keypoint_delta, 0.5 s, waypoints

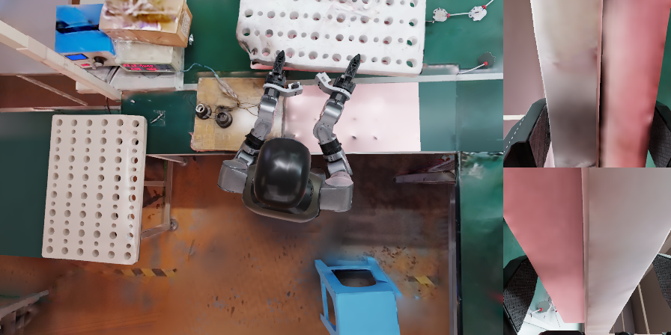R 210 891 373, 43 1 90, 0 -100 1, 82. L -2 901 403, 28 3 96, -2 100 -3, 58. Camera 1076, -11 99 7, 99 11 0

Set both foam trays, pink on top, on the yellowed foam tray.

R504501490499499500499508502 L500498499503454501500538498
